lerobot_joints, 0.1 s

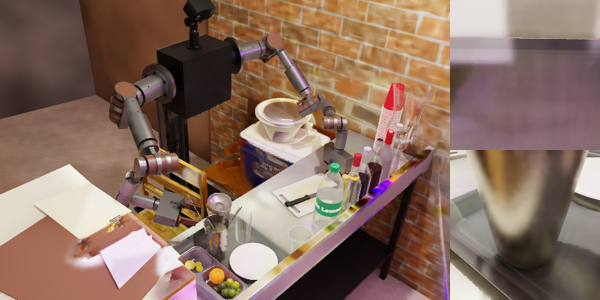R joints -22 61 -89 -101 124 -102 -18, 504 -397 92, 76 60 -24, 62 -79 1, 72. L joints -131 -78 131 -73 -35 97 58, 691 295 18, 0 0 -100, -97 24 0, 72. Torso joints 581. Base. Camera 1510 -1210 1283, -59 58 -56, 70 72 0
{"right_j1.pos": -21.9, "right_j2.pos": 60.9, "right_j3.pos": -88.9, "right_j4.pos": -100.6, "right_j5.pos": 123.6, "right_j6.pos": -102.3, "right_j7.pos": -18.2, "right_grip.pos": 100, "left_j1.pos": -131.1, "left_j2.pos": -77.7, "left_j3.pos": 131.4, "left_j4.pos": -72.7, "left_j5.pos": -35.3, "left_j6.pos": 97.3, "left_j7.pos": 57.7, "left_grip.pos": 100, "t1.pos": 580.7, "forward.pos": 0.0, "left.pos": 0.0, "turn_left.pos": 0.0}

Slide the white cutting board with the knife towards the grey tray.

{"right_j1.pos": -21.9, "right_j2.pos": 60.9, "right_j3.pos": -88.9, "right_j4.pos": -100.6, "right_j5.pos": 123.6, "right_j6.pos": -102.3, "right_j7.pos": -18.2, "right_grip.pos": 100, "left_j1.pos": -131.2, "left_j2.pos": -78.6, "left_j3.pos": 131.8, "left_j4.pos": -72.9, "left_j5.pos": -34.8, "left_j6.pos": 97.7, "left_j7.pos": 56.8, "left_grip.pos": 100, "t1.pos": 580.7, "forward.pos": 0.0, "left.pos": 0.0, "turn_left.pos": 0.0}
